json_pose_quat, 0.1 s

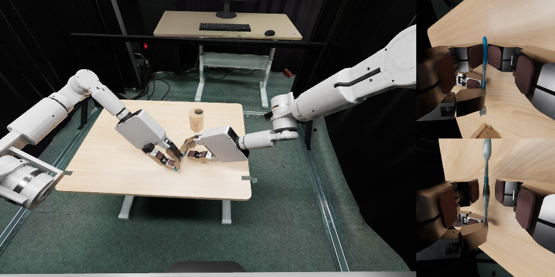R 607 87 40, 34 72 -60, -19 -57 -80, 39. L 529 116 35, -19 -57 -80, 24 76 -60, 15. Base. Camera 63 -2 732, 67 -1 -74, -1 -100 1
{"right": {"position": [0.607, 0.087, 0.040], "rotation": [0.433, -0.879, 0.165, -0.114], "gripper": 0.039}, "left": {"position": [0.529, 0.116, 0.035], "rotation": [0.051, -0.146, -0.937, 0.313], "gripper": 0.015}, "base": [0.000, 0.000, 0.000]}

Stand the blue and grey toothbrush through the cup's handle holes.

{"right": {"position": [0.608, 0.089, 0.039], "gripper": 0.033}, "left": {"gripper": 0.014}}
